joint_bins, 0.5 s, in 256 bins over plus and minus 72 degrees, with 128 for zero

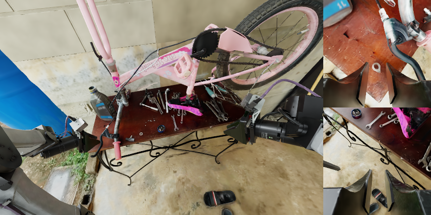R joints -17 85 54 -27 -60 -54, 344 -194 150, 50 76 -42, 83 -55 0, 23. L joints 50 111 57 -25 61 78, 318 402 28, 73 -49 -47, -56 -83 -2, 32. Camera 54 -2 558, 68 14 -72, 13 -99 -7

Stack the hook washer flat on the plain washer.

128 128 128 128 128 128 68 129 131 128 129 129 129 95
